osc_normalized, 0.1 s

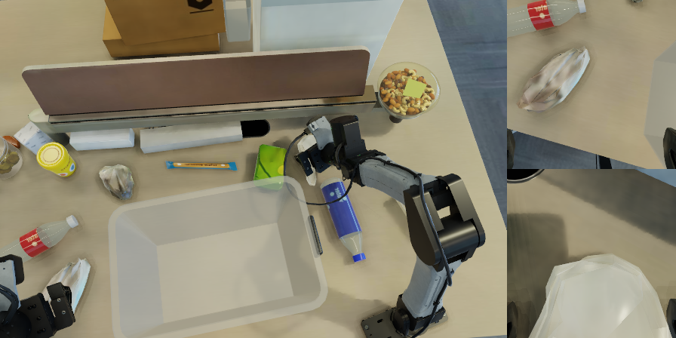R 486 -281 24, 63 19 -75, 27 -96 -1, 98. L 269 358 302, 46 1 -89, 0 -100 -1, 98. Camera 112 30 951, 37 -14 -92, -35 -94 0

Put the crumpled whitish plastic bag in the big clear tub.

[0.013, 0.003, -0.014, 0.000, 0.000, 0.000, -1.00, 0.000, 0.000, 0.000, 0.000, 0.000, 0.000, -1.00]
